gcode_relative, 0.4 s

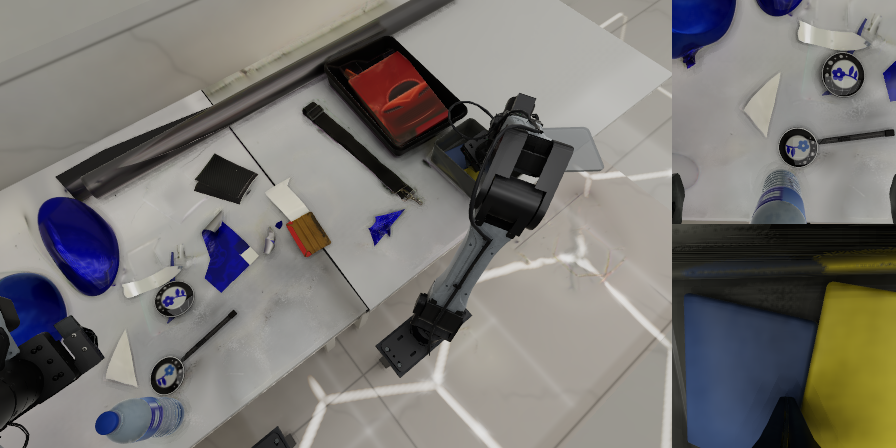R 239 -610 22, 33 -17 -93, -94 -1 -33, 0. L 271 275 300, 45 0 -89, 1 -100 0, 98. Camera 9 0 810, 35 -26 -90, -60 -80 0

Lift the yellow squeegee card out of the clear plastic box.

T1 G91 G1 X-4.0 Y-0.4 Z0.6 A-0.2 B0.0 C0.0 S0.0
